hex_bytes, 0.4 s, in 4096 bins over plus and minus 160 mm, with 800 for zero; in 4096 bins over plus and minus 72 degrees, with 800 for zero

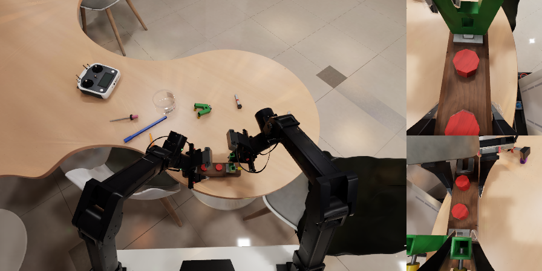R 99 767 321, -71 68 -18, -1 24 97, 16. L 4 831 299, 71 71 0, 1 -1 -100, 54. Camera 877, -1 88 48, 100 1 0

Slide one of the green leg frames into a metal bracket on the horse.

8088068028018007F8FD281A7F87FF80280880540D
